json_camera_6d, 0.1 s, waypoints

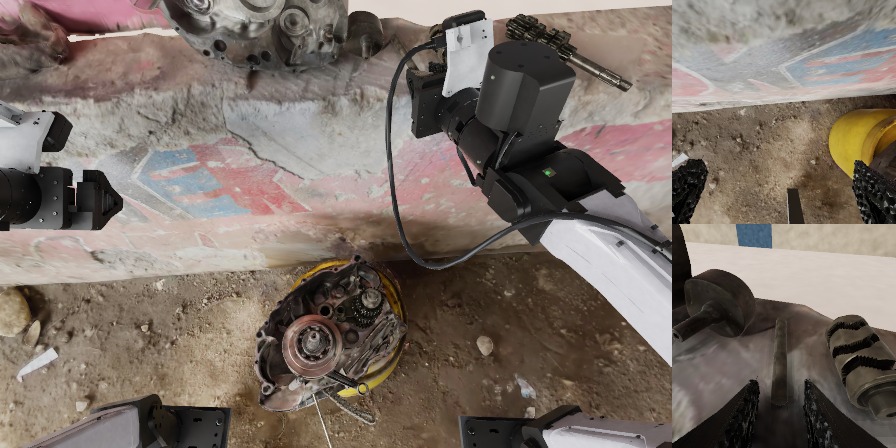R 118 -205 490, -31 -72 63, 95 -30 13, 31. L -330 -27 459, 4 0 100, 100 1 -4, 94. Camera 705, -2 -44 -90
{"right": {"position": [0.118, -0.205, 0.490], "rotation": [-0.097, -0.632, -0.769, 0.945, -0.300, 0.127], "gripper": 0.031}, "left": {"position": [-0.330, -0.027, 0.459], "rotation": [0.015, -1.000, 0.001, 0.999, 0.015, -0.039], "gripper": 0.094}}

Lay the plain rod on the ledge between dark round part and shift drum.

{"right": {"position": [0.127, -0.196, 0.463], "rotation": [-0.097, -0.634, -0.767, 0.945, -0.301, 0.129], "gripper": 0.032}, "left": {"position": [-0.329, -0.027, 0.459], "rotation": [0.015, -1.000, 0.001, 0.999, 0.015, -0.040], "gripper": 0.094}}
